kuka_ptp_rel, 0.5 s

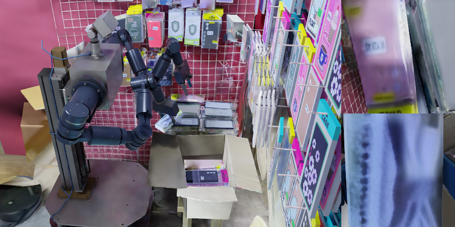R joints 156 -119 17 78 46 -96 -150, 327 71 892, 22 28 -93, 89 -46 7, 58. L joints -121 -120 94 -126 37 134 26, 414 379 905, 34 -6 -94, -17 -99 0, 92. Camera 493 -1502 2016, -8 82 -56, 100 10 0

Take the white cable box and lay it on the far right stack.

R: GRIP(41.6)
L: PTP_REL {A1 -2.67, A2 4.41, A3 8.54, A4 3.75, A5 -20.93, A6 -1.53, A7 3.71}
